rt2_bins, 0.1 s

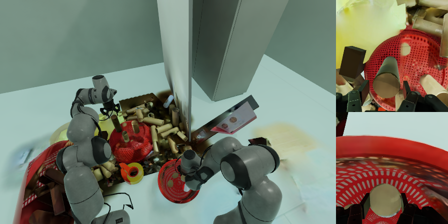R 357 -106 12, 0 0 -100, -67 -74 -1, 54. L 720 440 297, 0 0 -100, 37 -93 0, 60. Camera -78 8 1180, 69 1 -73, 0 -100 -1

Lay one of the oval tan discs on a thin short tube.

0 129 128 133 128 128 130 215 123 122 133 128 128 128 58
